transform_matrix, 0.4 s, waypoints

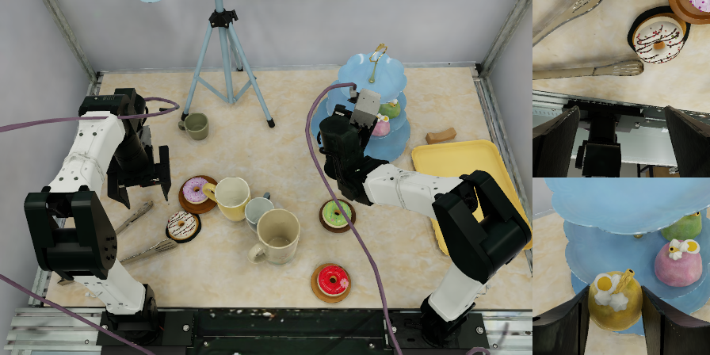R 431 -143 163, 93 -28 -25, -32 -94 -14, 44. L 249 308 144, -6 0 -100, 22 -98 -1, 79. Camera -172 9 979, 49 4 -87, 1 -100 -4
right matrix: 0.195 -0.317 0.928 0.431 -0.206 -0.938 -0.278 -0.143 0.959 -0.137 -0.248 0.163; gripper: 0.044
left matrix: 0.974 0.218 -0.055 0.249 0.218 -0.976 0.002 0.308 -0.053 -0.014 -0.998 0.144; gripper: 0.079

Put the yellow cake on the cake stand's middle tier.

right matrix: 0.186 -0.301 0.935 0.463 -0.210 -0.942 -0.261 -0.152 0.960 -0.148 -0.238 0.152; gripper: 0.042
left matrix: 0.974 0.218 -0.054 0.249 0.219 -0.976 0.002 0.308 -0.052 -0.014 -0.999 0.144; gripper: 0.080
